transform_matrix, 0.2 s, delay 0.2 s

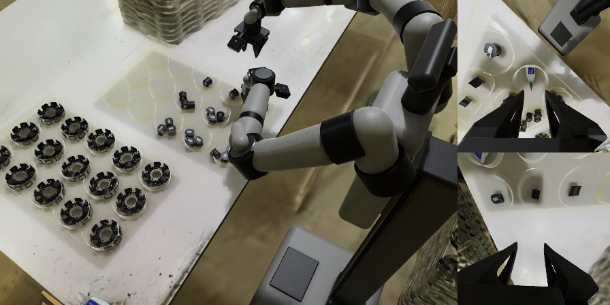R 514 -332 158, 0 0 -100, 99 -14 0, 49. L 395 -125 106, 0 0 -100, -63 78 0, 37. Camera 42 666 1110, 28 -50 -82, -87 -49 0
right matrix: 0.136 0.991 -0.004 0.514 0.991 -0.136 0.000 -0.332 -0.001 -0.004 -1.000 0.158; gripper: 0.049
left matrix: -0.776 -0.631 0.001 0.395 -0.631 0.776 -0.004 -0.125 0.002 -0.004 -1.000 0.106; gripper: 0.037

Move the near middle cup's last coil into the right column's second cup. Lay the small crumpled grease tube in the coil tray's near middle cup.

right matrix: 0.137 0.991 -0.002 0.512 0.991 -0.137 -0.001 -0.334 -0.002 -0.002 -1.000 0.157; gripper: 0.050
left matrix: -0.762 -0.647 0.002 0.402 -0.647 0.762 0.010 -0.104 -0.008 0.007 -1.000 0.135; gripper: 0.038
